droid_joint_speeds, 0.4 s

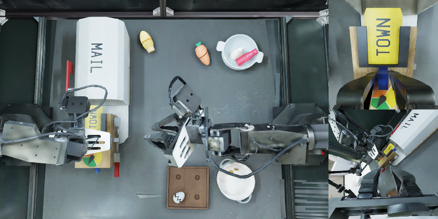R joints 2 -8 21 -22 19 70, 0 26 278, 8 84 -53, 67 -44 -60, 26. L joints -8 -13 34 8 69 -102, -14 206 140, 13 -1 -99, 0 -100 1, 16. Camera -8 0 851, 11 -1 -99, 0 -100 1

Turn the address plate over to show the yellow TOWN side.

[0.00, 0.00, 0.00, 0.00, 0.00, 0.00, 0.57, 0.10, -0.02, 0.00, -0.03, -0.03, 0.10, 1.00]
